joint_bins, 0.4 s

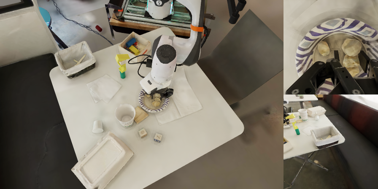R joints 27 36 -18 -112 16 146 -2, 607 89 24, 0 -3 -100, 0 100 -3, 40. Camera 1040 103 890, -44 -9 -89, -20 98 0

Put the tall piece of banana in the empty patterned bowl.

128 128 128 129 127 126 129 115
